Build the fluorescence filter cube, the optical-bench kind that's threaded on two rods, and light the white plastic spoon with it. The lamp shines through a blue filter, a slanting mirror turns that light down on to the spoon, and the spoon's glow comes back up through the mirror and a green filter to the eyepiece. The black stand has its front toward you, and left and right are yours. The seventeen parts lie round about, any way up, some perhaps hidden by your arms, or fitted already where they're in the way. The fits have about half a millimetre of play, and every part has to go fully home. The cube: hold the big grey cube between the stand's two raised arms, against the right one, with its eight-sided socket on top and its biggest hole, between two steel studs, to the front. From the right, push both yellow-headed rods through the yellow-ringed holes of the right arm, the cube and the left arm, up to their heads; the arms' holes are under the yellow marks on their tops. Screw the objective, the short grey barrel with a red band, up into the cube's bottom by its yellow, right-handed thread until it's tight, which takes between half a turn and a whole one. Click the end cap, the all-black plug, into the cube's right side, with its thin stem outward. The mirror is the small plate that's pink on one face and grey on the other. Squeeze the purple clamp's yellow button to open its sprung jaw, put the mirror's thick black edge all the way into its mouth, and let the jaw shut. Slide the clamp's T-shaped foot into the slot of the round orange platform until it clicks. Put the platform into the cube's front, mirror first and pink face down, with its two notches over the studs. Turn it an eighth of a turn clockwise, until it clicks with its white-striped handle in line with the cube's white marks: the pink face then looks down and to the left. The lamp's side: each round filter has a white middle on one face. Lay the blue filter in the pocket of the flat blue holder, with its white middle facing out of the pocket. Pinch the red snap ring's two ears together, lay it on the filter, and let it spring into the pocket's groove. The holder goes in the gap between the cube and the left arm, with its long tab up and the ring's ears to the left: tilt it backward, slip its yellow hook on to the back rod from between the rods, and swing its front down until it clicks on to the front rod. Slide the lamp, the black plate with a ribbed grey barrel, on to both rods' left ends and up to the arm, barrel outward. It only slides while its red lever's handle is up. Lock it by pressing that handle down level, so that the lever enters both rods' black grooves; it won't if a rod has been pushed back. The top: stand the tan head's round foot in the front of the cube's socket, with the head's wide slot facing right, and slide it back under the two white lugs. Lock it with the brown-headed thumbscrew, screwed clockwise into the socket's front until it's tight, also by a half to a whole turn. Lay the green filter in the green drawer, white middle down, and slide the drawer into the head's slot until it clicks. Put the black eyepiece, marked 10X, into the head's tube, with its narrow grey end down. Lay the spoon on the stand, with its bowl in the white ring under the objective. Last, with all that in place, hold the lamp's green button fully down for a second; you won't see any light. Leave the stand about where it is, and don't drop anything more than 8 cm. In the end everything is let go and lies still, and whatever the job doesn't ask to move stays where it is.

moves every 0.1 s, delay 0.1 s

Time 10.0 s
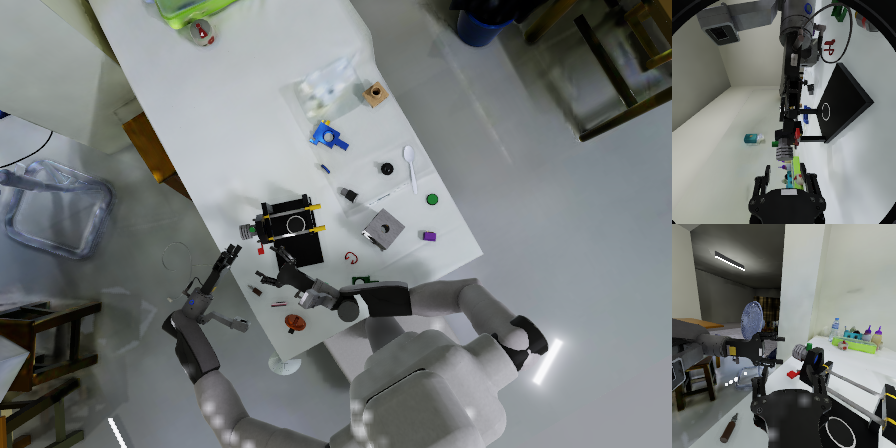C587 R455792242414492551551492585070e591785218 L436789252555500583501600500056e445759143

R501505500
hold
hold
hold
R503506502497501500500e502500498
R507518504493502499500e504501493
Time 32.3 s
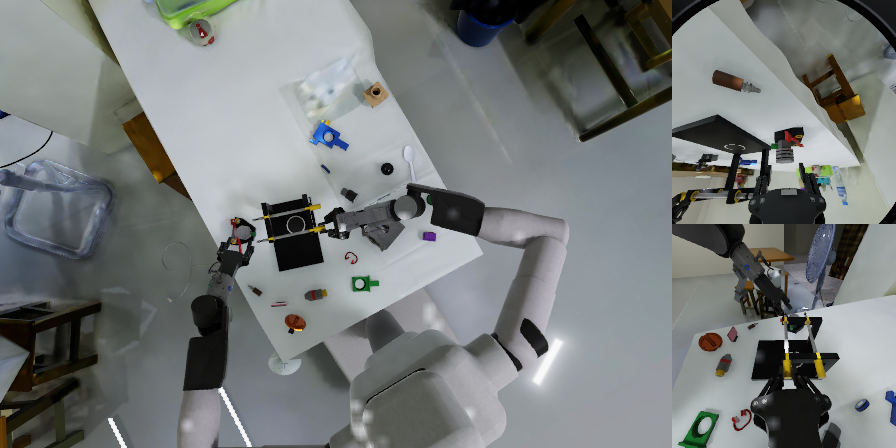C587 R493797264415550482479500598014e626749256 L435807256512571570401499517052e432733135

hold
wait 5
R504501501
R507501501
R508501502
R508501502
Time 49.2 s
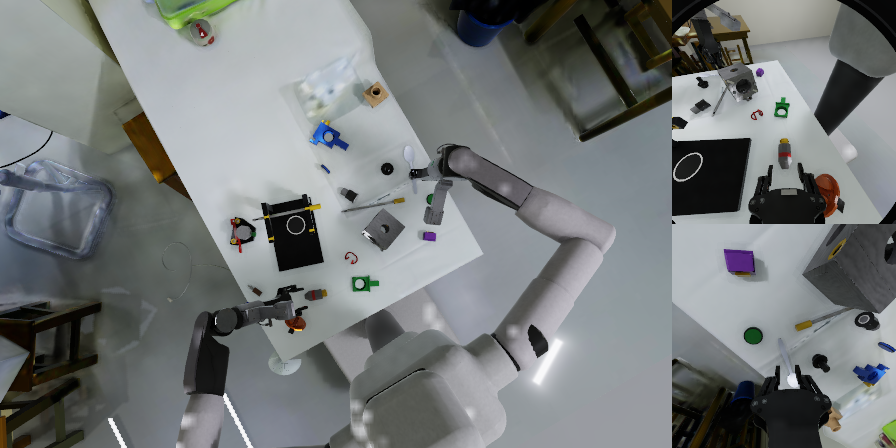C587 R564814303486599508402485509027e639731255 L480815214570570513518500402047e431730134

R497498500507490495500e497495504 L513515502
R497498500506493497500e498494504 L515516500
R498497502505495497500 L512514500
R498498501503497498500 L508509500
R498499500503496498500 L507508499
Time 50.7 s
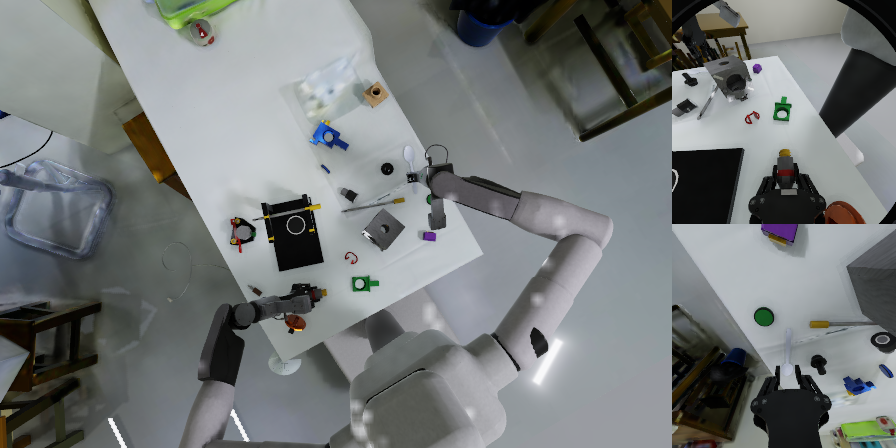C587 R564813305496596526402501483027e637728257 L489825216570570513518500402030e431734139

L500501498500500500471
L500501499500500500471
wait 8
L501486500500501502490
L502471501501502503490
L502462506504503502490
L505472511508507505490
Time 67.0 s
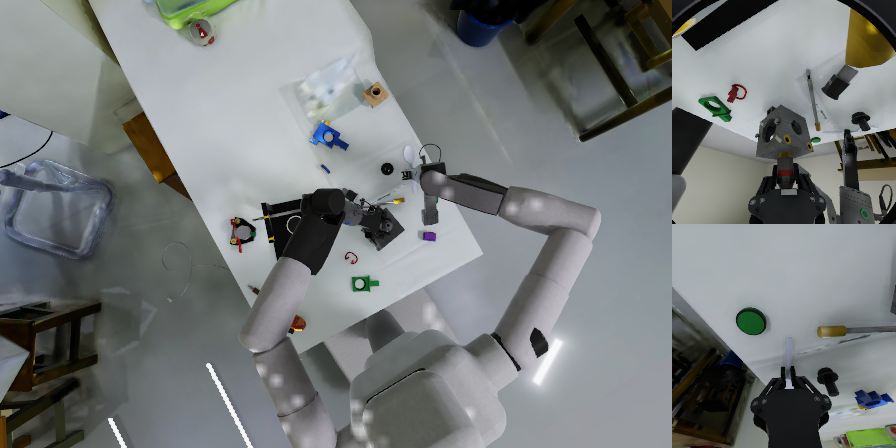C587 R562826310495596527401500484008e631729261 L540796265565574484517507598030e471715209

R501502499 L500500500500500500514
R501502498
R501502498
R501502499 L501498500
R501502499 L501498500
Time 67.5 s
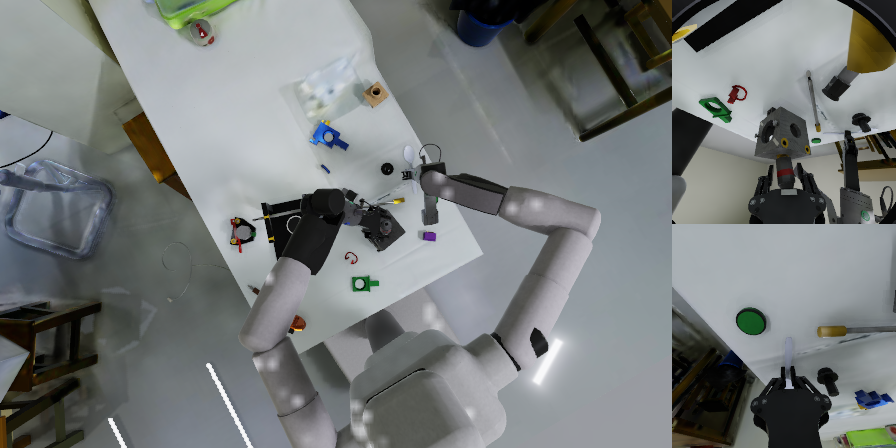C587 R562826310495596527401500484008e631729261 L539797264564575484517507598045e471715209

R501502498
R501502498
R501502499 L492487503500499499500
R501502499 L482476505
R501502498 L477470508500498499500
R501502498 L486480506
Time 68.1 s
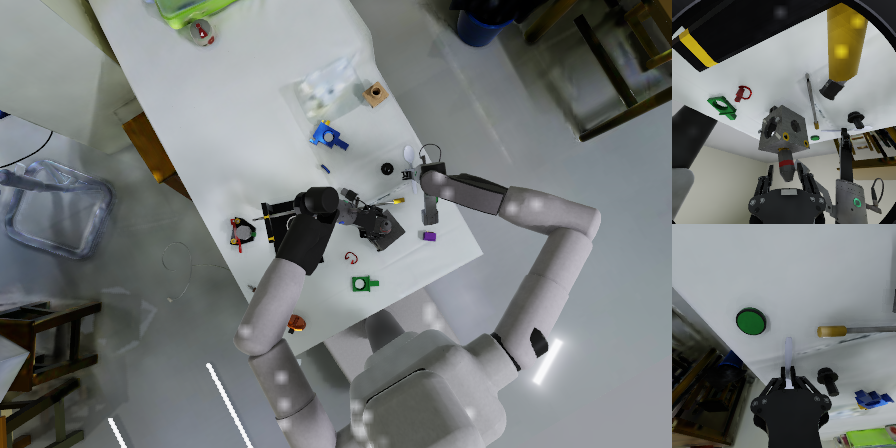C587 R562826310495596527401500484008e631729261 L535791265565574484516508598045e468713207

R501502499 L491477505497495495500
R501502499 L494468502494491491500
R501502498 L493475504496491493500
R501502498 L493474502495491493500
R501502499 L494468501493489490500
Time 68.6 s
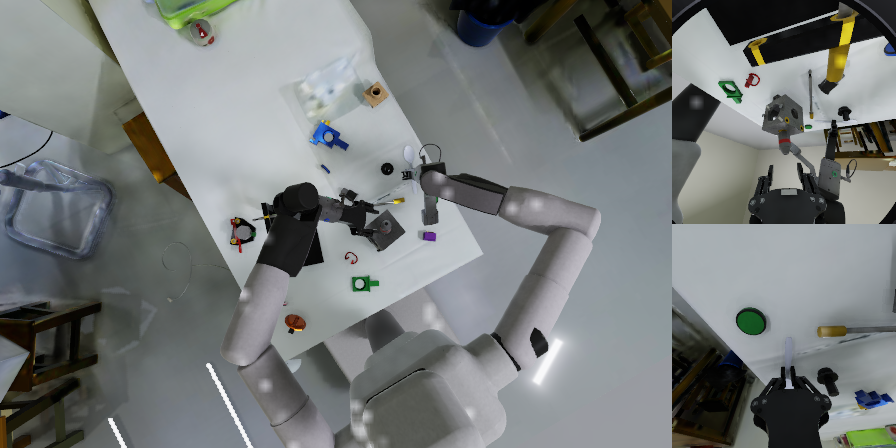C587 R562826310495596527401500484008e631729261 L531779267574567487505513599045e463709204

R501502499 L494476503496493493500
R501502498 L492478501496493492500
R501502498 L491472500493490489500
R497487498 L486474500493489490500
R493472497499499501493 L488479498494492491500
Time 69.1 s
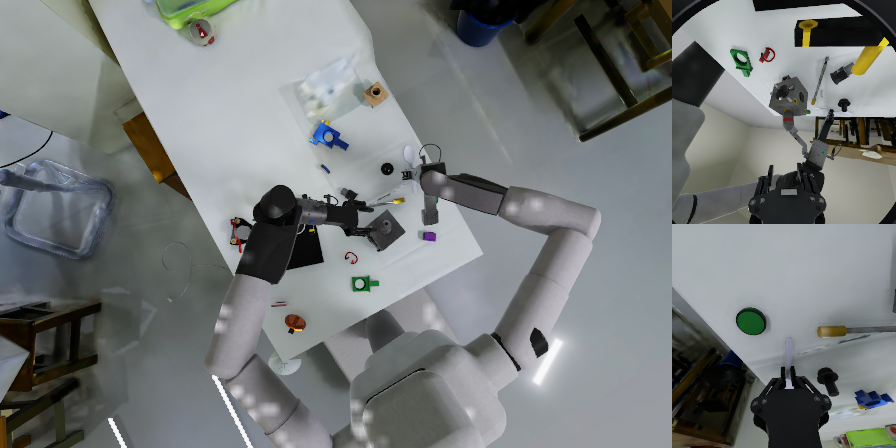C587 R562826309496596527401500484008e631729261 L526765267585553494492525597045e455709199

R489462500500499503493 L489481498495493491500
R479471499501499506493 L489484498495493491500
R469481495501498509493 L489485498495493491500
R464486491500498510493 L489485498495493491500
R475490494500498506493 L493490499496495494500
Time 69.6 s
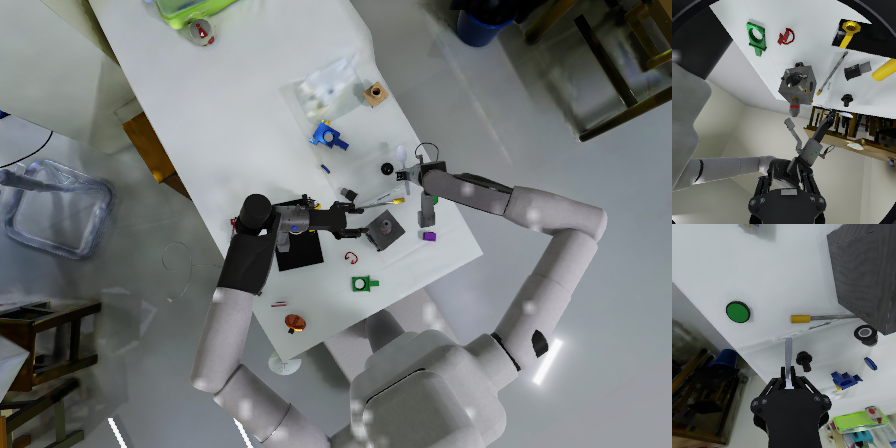C587 R553814307487596526402491482008e632726261 L521756267592539501484536592045e448710192

R474490495499499505493 L491491499496495494500
R468488494498501506493 L489487498496494492500
R463486494498501507493 L486487498495493491500
R476490497499501505493 L491491498497496494500
R476490496497502503493 L491492498497496494500
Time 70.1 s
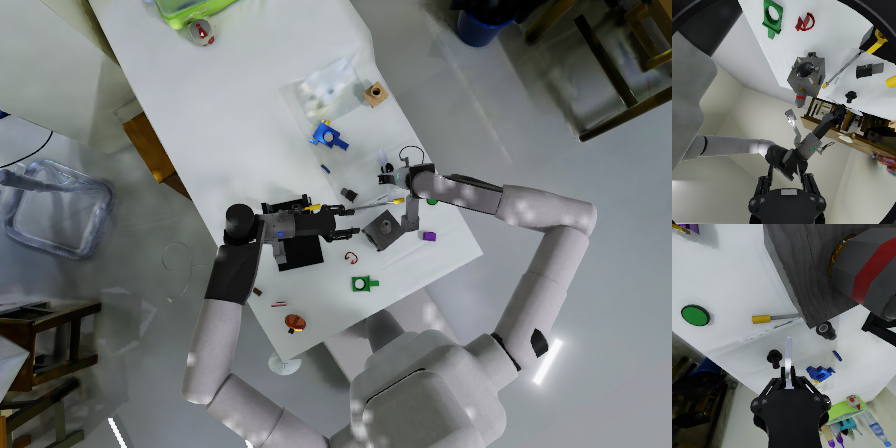C587 R539809303477594523403480483008e628728264 L515751266596528508480545587045e443712186

R470488493495504503493 L489488497495495492500
R462485492495504504493 L485488497494494491500
R475490496497502503493 L490492498497496493500
R477491491496502501493 L489492497497496493500
R474491484494505499493e475495510 L487488497495495491500
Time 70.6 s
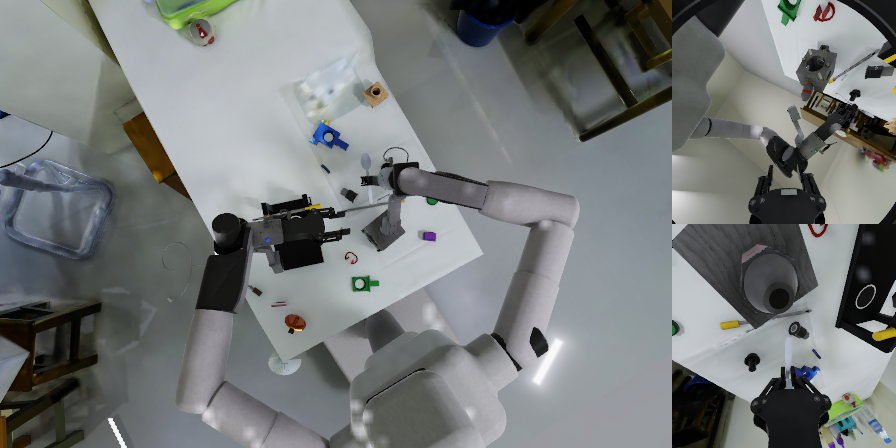C587 R526804299474595517404475490008e619729267 L510746265598517514479554582045e439714181

R466488480493504500493e470493512 L483487497494494491500
R478491489496502499493 L489492497497496494500
R484495485497501498493 L489492498497496494500
R485498474496500497493 L486489497496495491500
R481498466495499497493e478490507 L482488497495494490500
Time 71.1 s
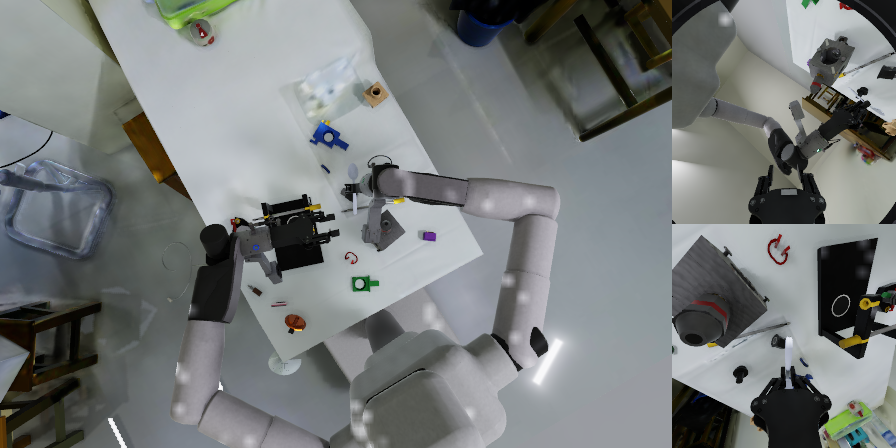C587 R516801290477597509403477499008e609728271 L503741263598505521480563575045e436716175

R487498477497499498493e484485506 L488493498496497494500
R489499480500496498493 L488492498496497494500e496511490
R489502472500495497493 L484488498495496491500e495513486
R488504463499494496493 L480487498495495490500
R491502475499496498493e484485504 L487491498497496494500
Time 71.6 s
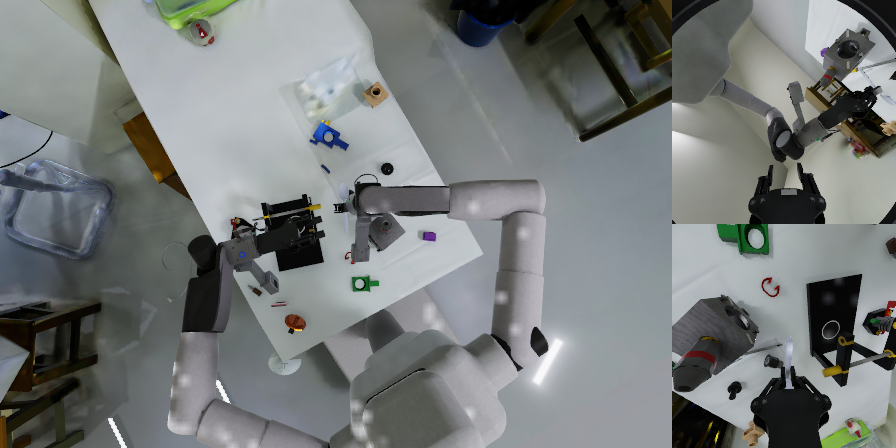C587 R510802276482598504402482495008e601725273 L496736262596494529485572568045e434719169

R490505476501494498493e481482504 L487490498497497493500
R488505476504492497493 L483487498495496491500
R484507466503490497493 L479487499494495490500
R490505476502494498493 L486491499497497494500e498510490
R485508481504493498493e470485499 L486490499497498493500e499511492
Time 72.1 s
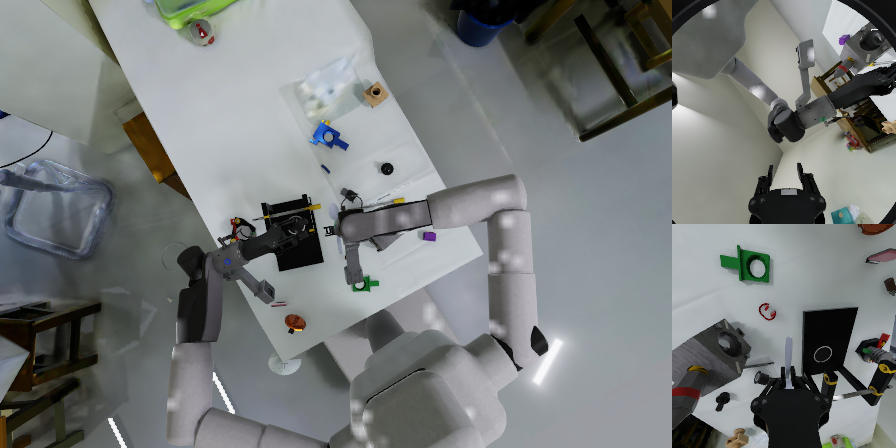C587 R504805263486599505402487484008e589721274 L488730262592483536490579561045e432721164

R478512481506491497493e458482496 L480484500495497490500
R473511480509488497493 L475483501494496489500
R468512487509490498493 L475484502494496490500
R466513493509491498493 L476487503494497490500
R468513496508492498493e454492483 L477488504495497490500e501511495
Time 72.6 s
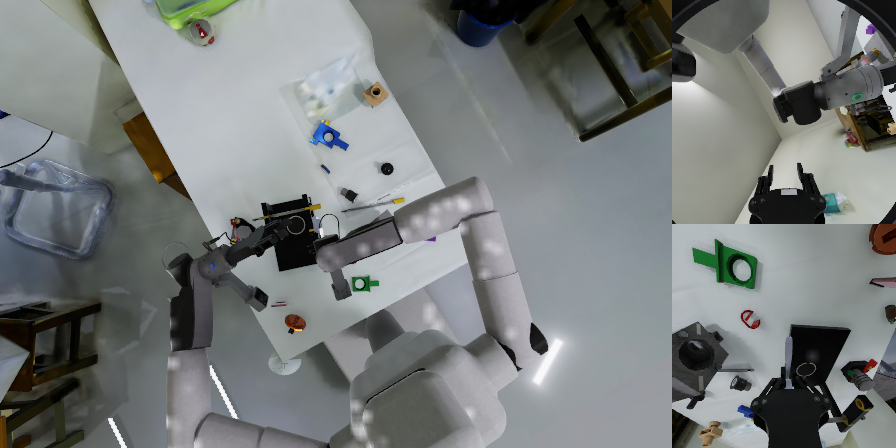C587 R492811255488598515405494468008e571717271 L478722262586472542502585552045e431723160

R479509495505495498493e467488486 L485492503497498493500e501513496
R483507504505497499493 L483496503497497492500
R484509506504498500493 L482499504496497491500
R486511503503498499493 L483503504496497492500
R489510500502498499493 L486502504497497494500
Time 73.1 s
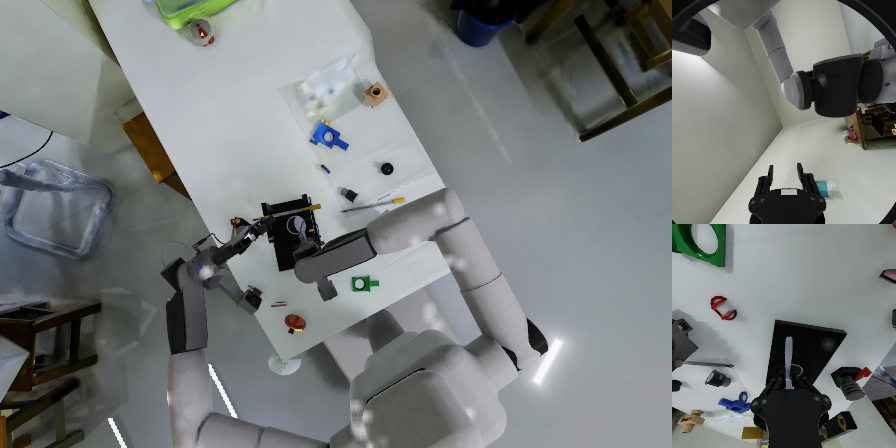C587 R482816256489597523408499461008e557716265 L469720264580463548513588546045e432727159

R492507500 L491502503498498496500
R497507499e493499496 L495500501e502508498
R499508499e495499497 L498500500e502508498
R499507501
R499506501
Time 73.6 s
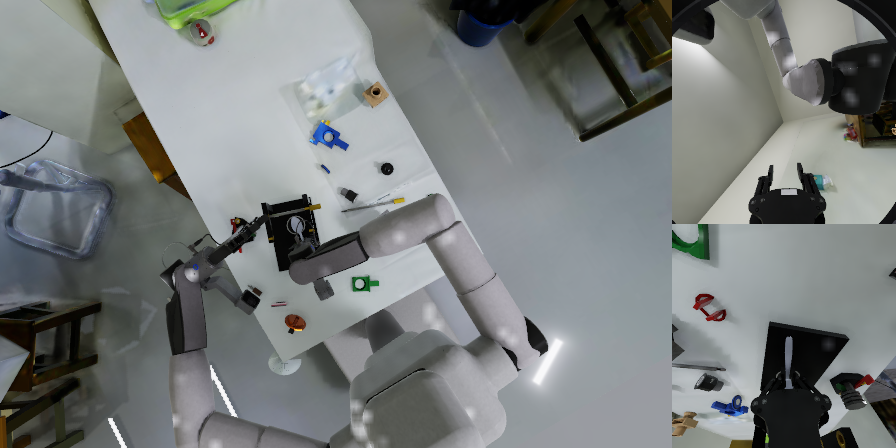C587 R479820256489596524408500460008e553717263 L466720264577461551516588544045e432730158

R500508499
R500508498
R500505498
R499502498
hold
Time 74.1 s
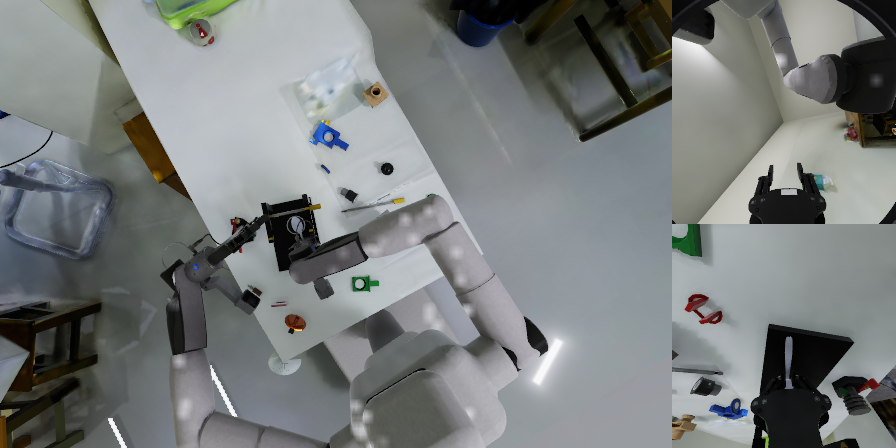C587 R479822256489596524408500460008e553719263 L466720264577460551516588544045e432730158

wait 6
R500500500500500500514
R500500500500500500514
R500500500500500500511
hold
hold
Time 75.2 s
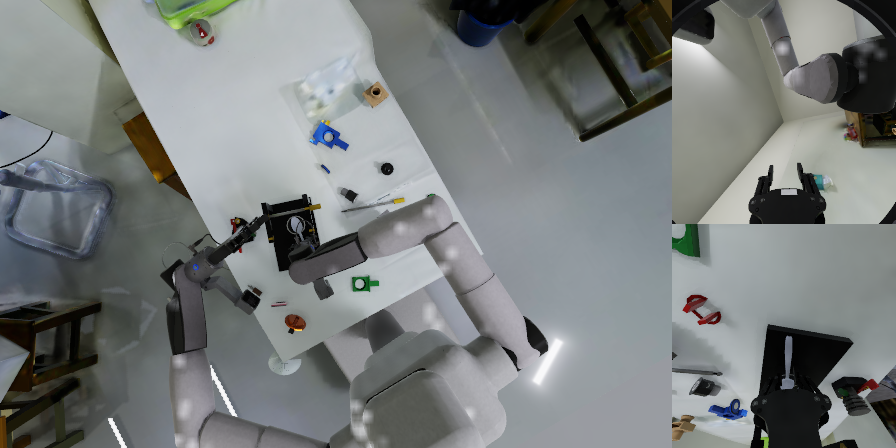C587 R479822256489596524408500460020e553718263 L466720264577460551516588544045e432730158

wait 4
R503477495
R505455489
R508444489501498501500
R515446490501496501500
R524461493500495500500e521459506
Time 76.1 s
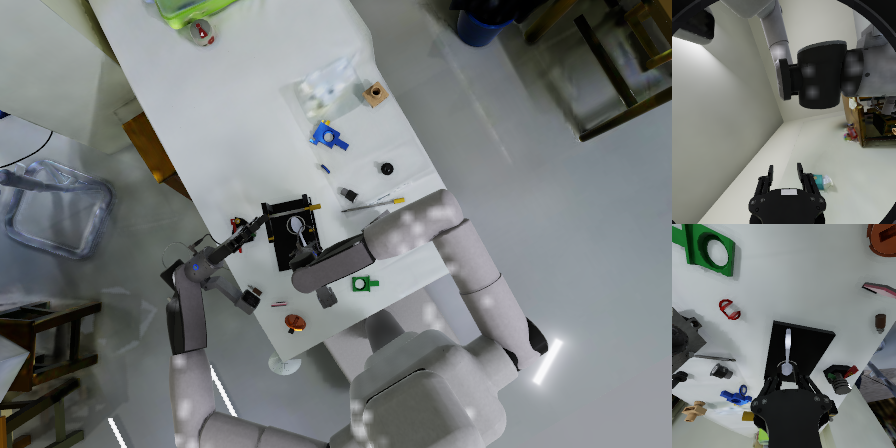C587 R483807251490597524409500459020e556710265 L466720264577460551516588544045e432730158

R529474497500494500500e522461505
R533480501502493499500
R522487501501495499500
R522488501500493499540
R529485501500489499540e526472500
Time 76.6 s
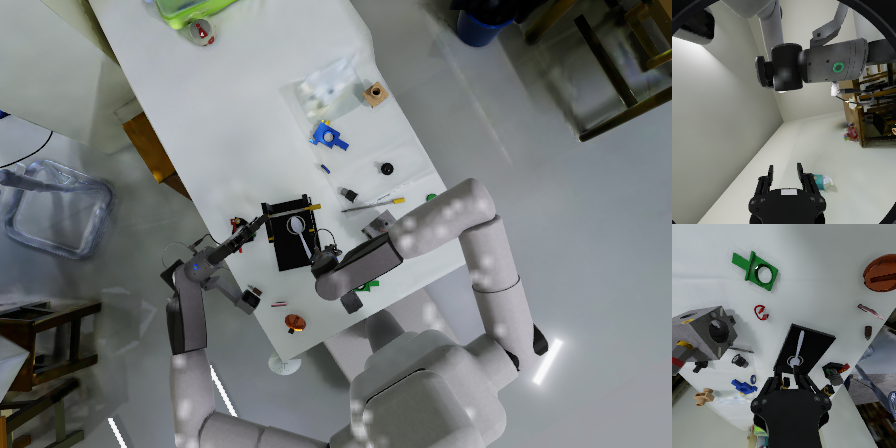C587 R495796248488597522414501449026e567696267 L466720264577460551516588544045e432730158

R530484501500489499528e527469498
R526486506501487498509
R524490507500483498500
R521493509500482498500
R519494509500483498500
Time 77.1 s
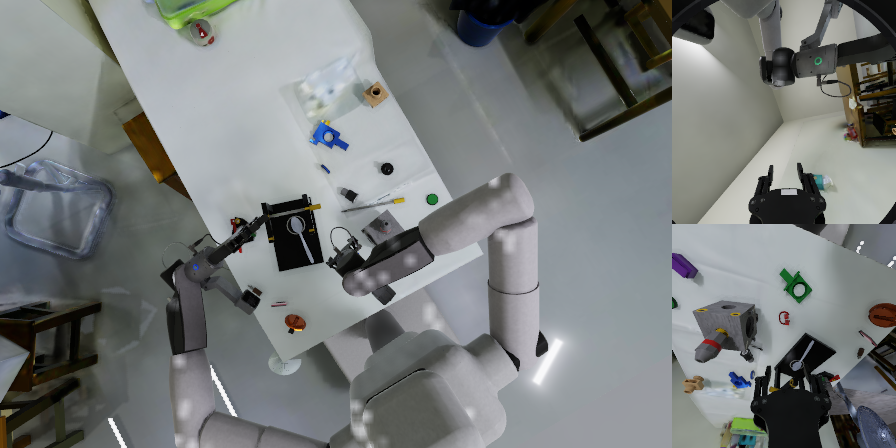C587 R508790249486597518431503428060e580687268 L466720264577460551516588544045e432730158

R517495508499483498500
R517496508499482498500
R517496509499482498500
R517496508499482498500
R516495509499483498500
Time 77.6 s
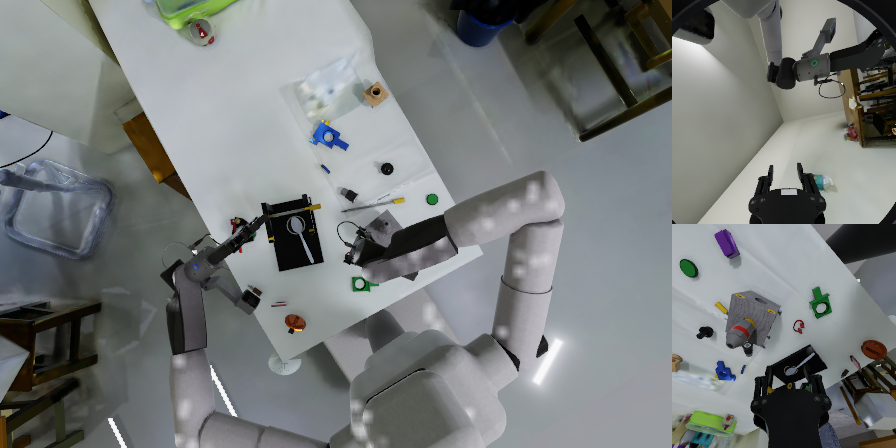C587 R516788253484598511460504409060e592686269 L466720264577460551516588544045e432730158

R517496508499483497500
R516496508499482498500
R515495507499482498500
R517497505498483498500
R516497505498483498500
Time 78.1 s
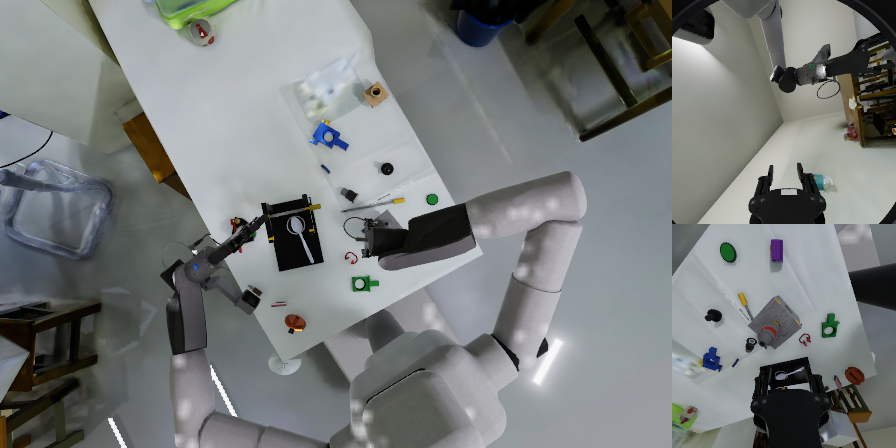C587 R524786257486599506494505400060e604690269 L466720264577460551516588544045e432730158

R517497505498483498500e517506498
R516497504498482498500e514496495
R518496507499482497500
R517496507499482497500
R510497504500490498500
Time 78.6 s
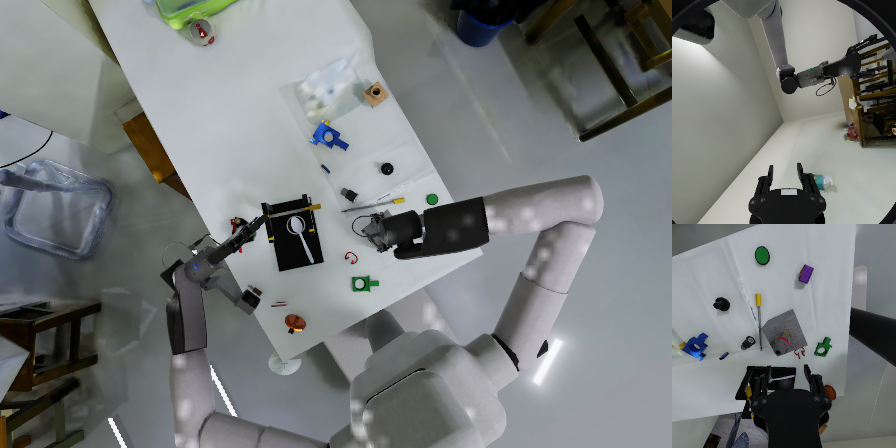C587 R532785260489599499528502404060e612692268 L466720264577460551516588544045e432730158

R510496505500492498500e500478491
R510497504500489499500e501477490
R511496508501489498500
R507497504500494499500
R505498504500496499500
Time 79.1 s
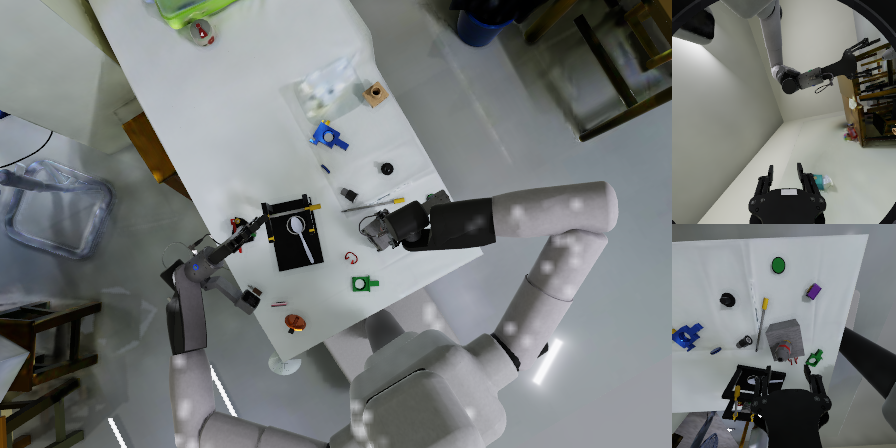C587 R537784262492600496545500411060e613684265 L466720264577460551516588544045e432730158

R506498504500494499500
R507498504500492499500e508505500
R507497504500492499500e509507500
R505499501499494500500
R503499501500497500500
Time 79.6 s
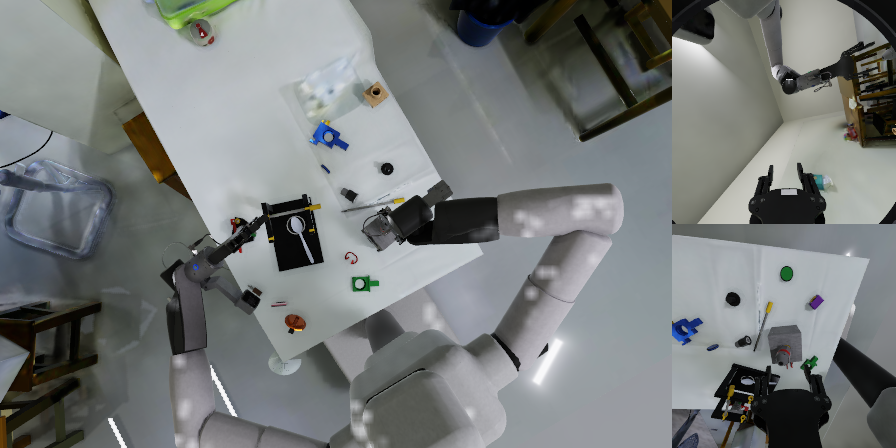C587 R540783264495600495556499417060e615684264 L466720264577460551516588544045e432730158

R502499501
hold
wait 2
R498511500
R495521500499499500500
R496521498
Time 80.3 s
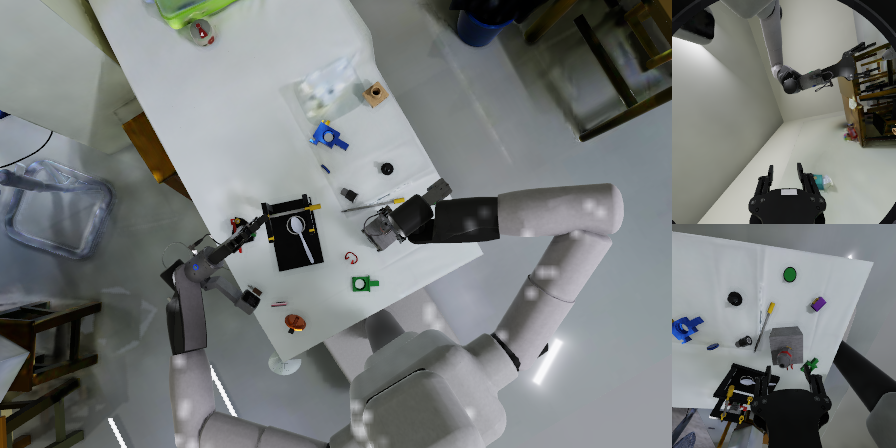C587 R540785265494600496558500418060e615685265 L466720264577460551516588544045e432730158

R498518498
R498515499
R500512499e498512505
R500510499e499512505
R500509498
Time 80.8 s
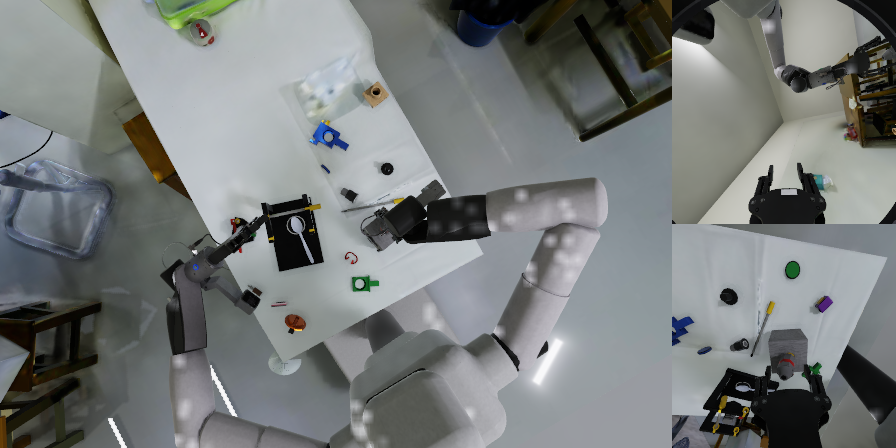C587 R539793264495600495558499419060e611689267 L466720264577460551516588544045e432730158

R499509499
R499508500
R500507500
R500504499500500499482
R501502498500500500482
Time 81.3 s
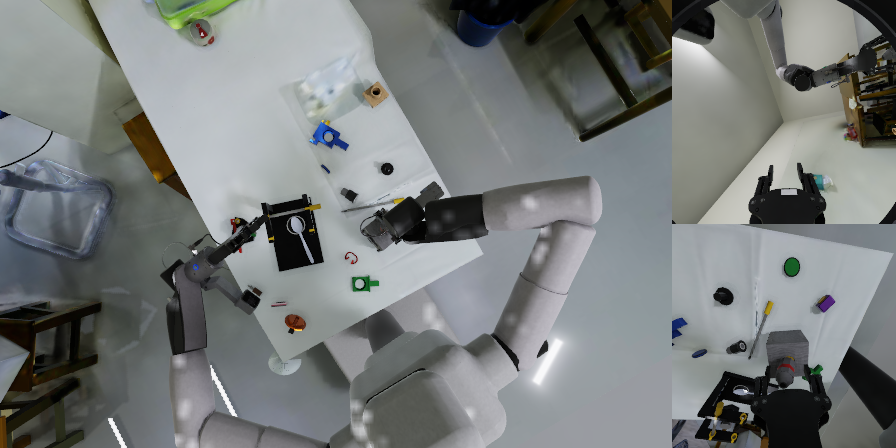C587 R539796264495600495558499419057e611692268 L466720264577460551516588544045e432730158

R501501498500500500460
R502501498500501500460
R501501498500501500467
R501500499500500500471
R500500500500500500471
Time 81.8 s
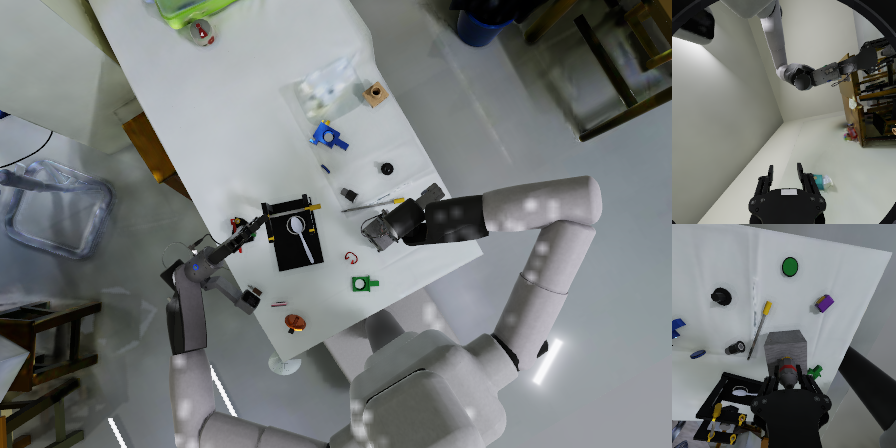C587 R539797263495600495558499418030e611693269 L466720264577460551516588544045e432730158

R500500500500500500471
R500500500499515499490
R500502500498531498490
R499504500498536498490
R500506499498536498490
R500507498497535499490e501508501
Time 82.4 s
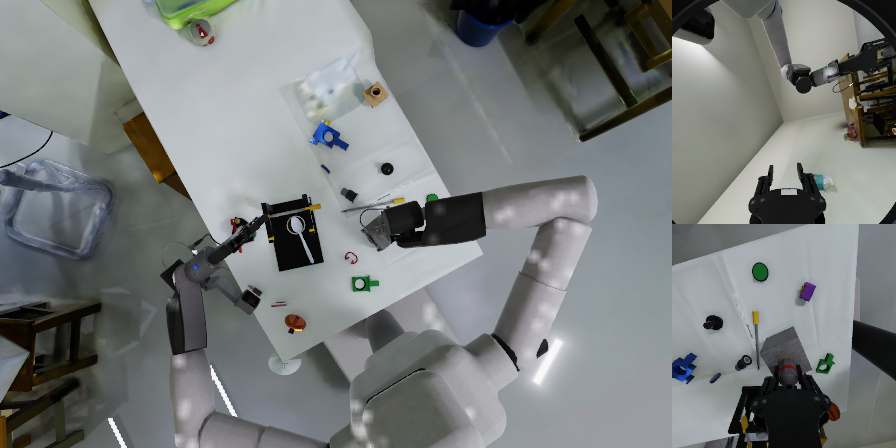C587 R539797263495600495520496402030e613699270 L466720264577460551516588544045e432730158

R502504499498538498490
R504501498497543497490
R506498499497547496490e493473496
R507496501497550494490e494474495
R508495505498550494490e498483496
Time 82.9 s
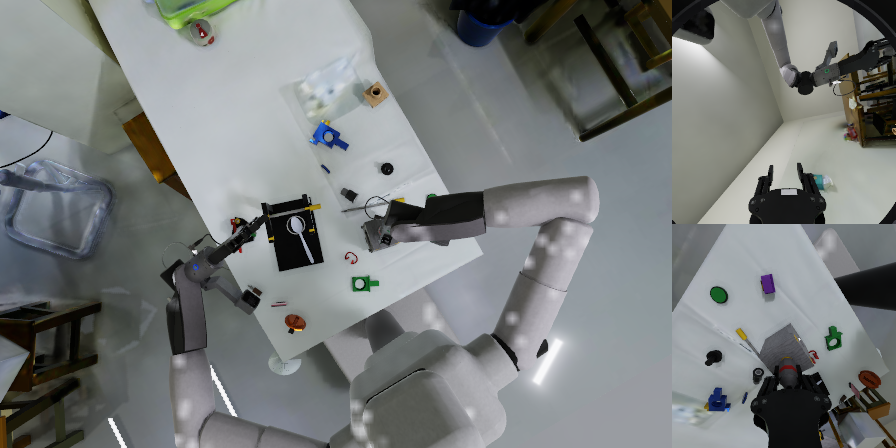C587 R537797262492599493464491407030e613697269 L466720264577460551516588544045e432730158

R507497506499546494490
R504501504499539496490
R501503501499535497490e506511501
R502504500499535497490e508515502
R501506496497535499490
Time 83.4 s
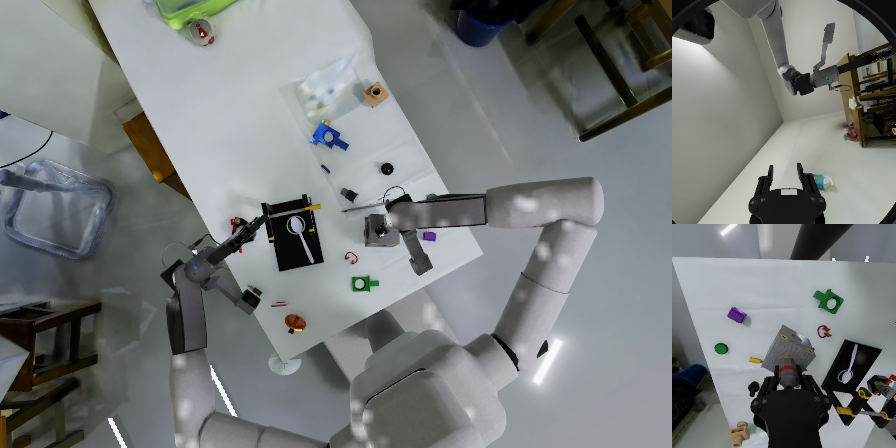C587 R539796264495600496409494460030e613695269 L466720264577460551516588544045e432730158

R502506497497535498490
R503504498497535497490
R505503497497535497490
R505503496497535497490
R504503496497535497490
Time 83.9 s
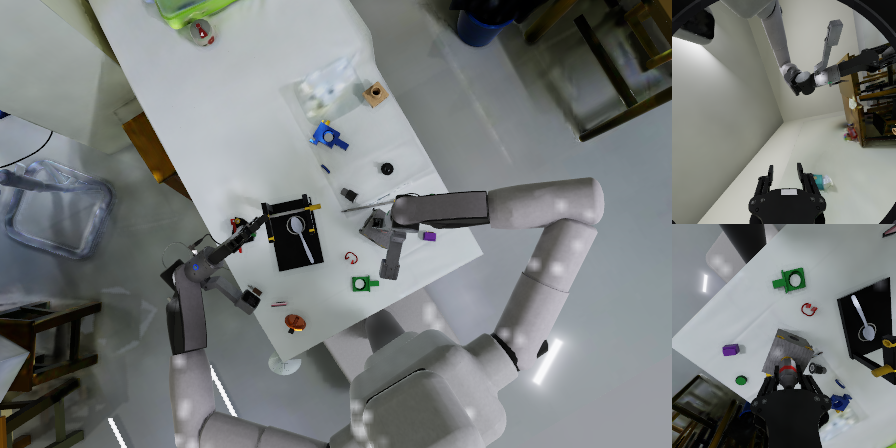C587 R538797265493600496403495526030e616698269 L466720264577460551516588544045e432730158

R504503495496535497490
R503502494496535497490
R502502495497535497490
R502501496497535498490
R501502497497535498490
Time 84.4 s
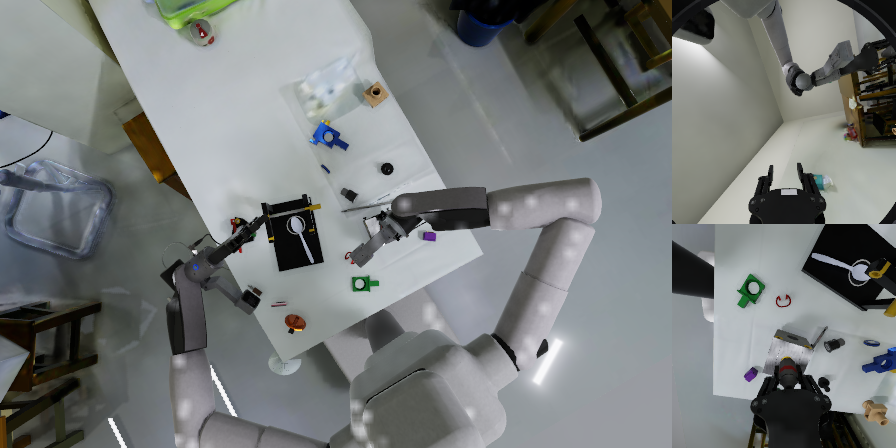C587 R539797264495600496440500580030e617702269 L466720264577460551516588544045e432730158

R501503497497535498490
R500503497498519499490
R500503497499505500490
R500502497
R501501498
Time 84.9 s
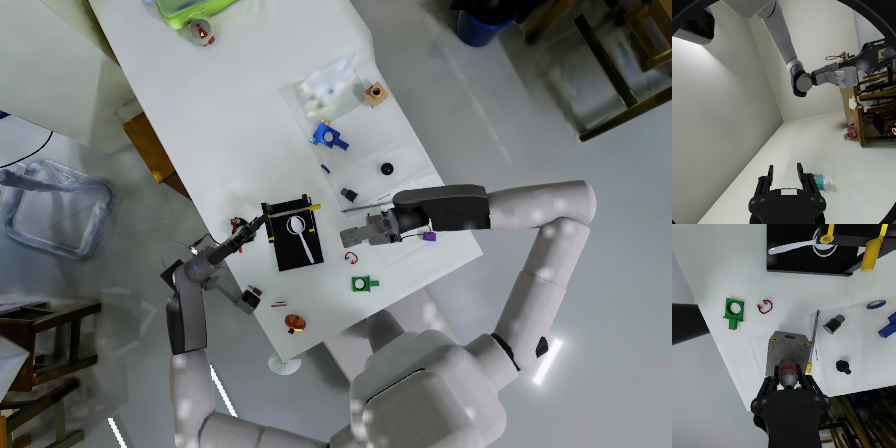C587 R539797264495600496474503597030e618709270 L466720264577460551516588544045e432730158

R500500500
hold
hold
hold
hold
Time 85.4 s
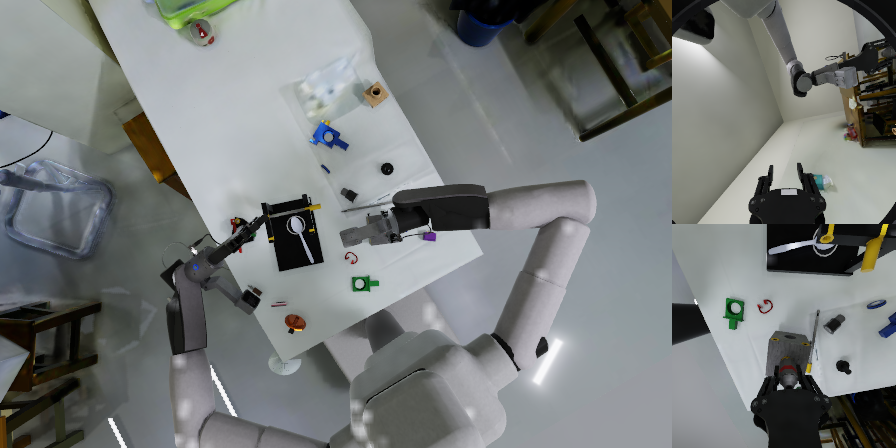C587 R539797264495600495474503596030e617708270 L466720264577460551516588544045e432730158

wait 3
R500500499504500498490
R499500498507500495490
R500500499509499493490e468464504
R501500499509499493490
R502499499506491495490
R501499500502483497490e483470495
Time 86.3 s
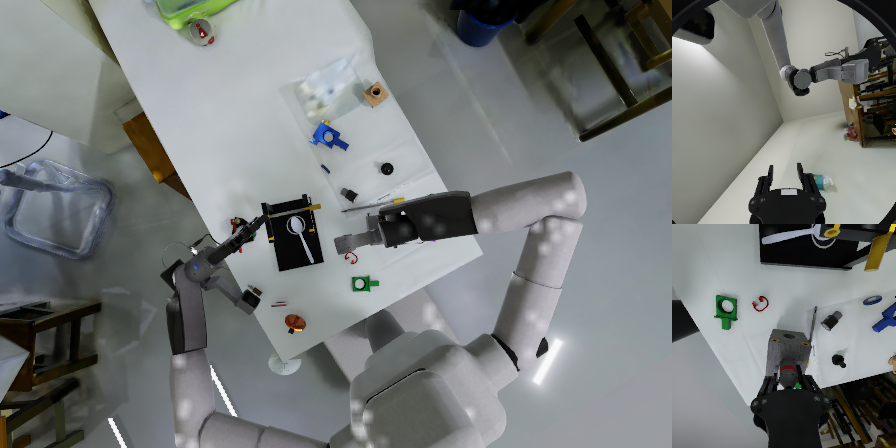C587 R538797263503600507473495596030e607696271 L466720264577460551516588544045e432730158

R501499500501481498490e486469492
R503498501501481498490
R502498500501481499490
R502498500501482498490 Le501506499
R501498500500482498490 Le501506499
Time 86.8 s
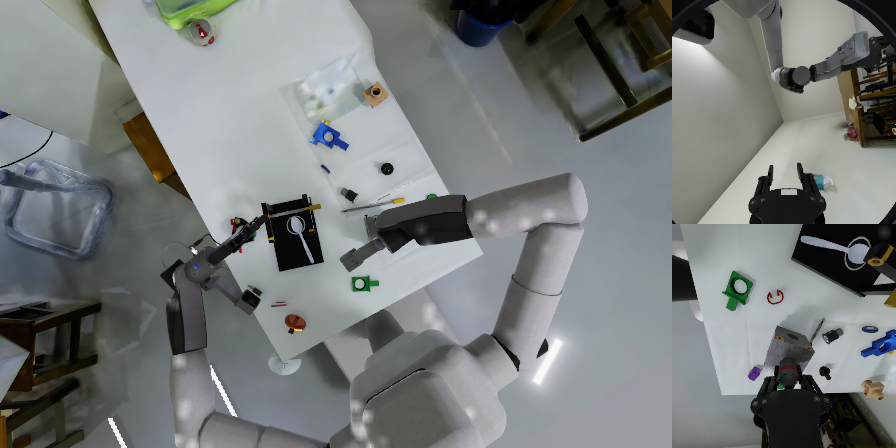C587 R538797263503600509442494581030e601685268 L466720264577461551516588544045e432730158

R501497501500481498490e503500499
R501496501501481499490e508505501
R499497497499482500490
R500495498500482499490
R500492501501482499490e508501499
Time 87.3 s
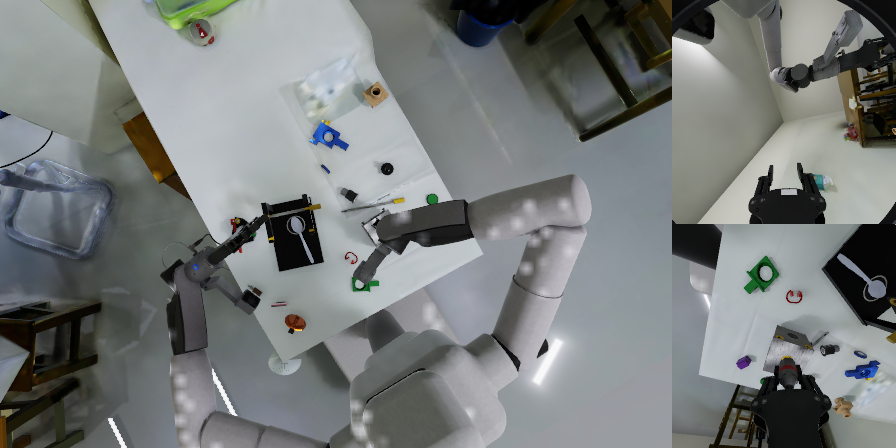C587 R538796263502600510417496556030e601683267 L466720264577460551516588545045e432732158

R500494500501478499490e510507502 L507513495499501505460
R498498498499476499490 L514526491497503510460
R500500497499475498490 L516531488496503512468
R500499501500486499490e508510503 L509517493498502507487
R500499501501486500490e512515505 L509517492498502507500
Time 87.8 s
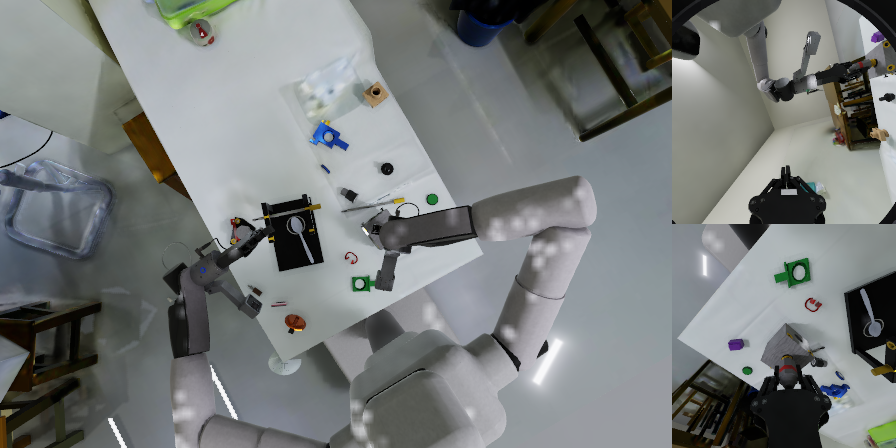C587 R539794263501599511402499518030e603683267 L471729261582473549506591541000e432731155

R498501498499479500490 L514525490498503510500
R500501497499474499490 L517531488497503512500e499503491
R500500500500485499490e508512503 L510517493498502507500
R499499501500486499490e509515504 L510516493498502506500
R497500498499479500490 L514525492498502509500
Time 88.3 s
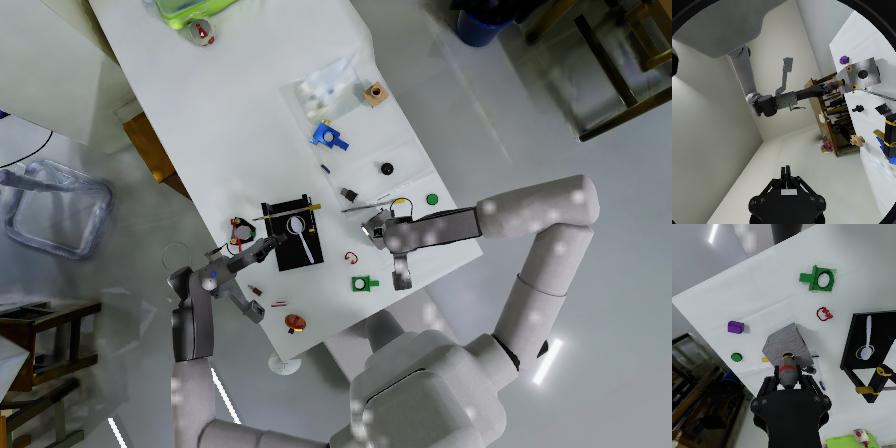C587 R539794263499599511401501484030e607687268 L477741257588488547493593537000e431732153

R499500499500476499490 L517531490497503511500
R499500500500485500490 L512520492498502507500
R499499500500486500490e506509502 L513519495499502505500
R498499500500479499490e507511502 L517526497498502507500
R498500499499477499490 L521532496497502508500
